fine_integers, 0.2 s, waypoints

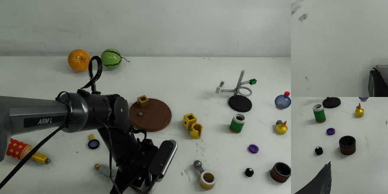R 170 -315 121, 91 -8 -40, -12 -99 -9, 100. L 283 22 14, -16 -30 -94, -89 46 0, 14. Camera 18 28 527, 74 -2 -67, -1 -100 1
17016,-31476,12066,-26151,2319,-17159,9960,28286,2171,1367,14727,-24145,2565,1405

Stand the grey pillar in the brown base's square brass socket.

17018,-31478,12071,-26151,2317,-17162,9960,28426,2142,2165,14804,-24061,2557,0
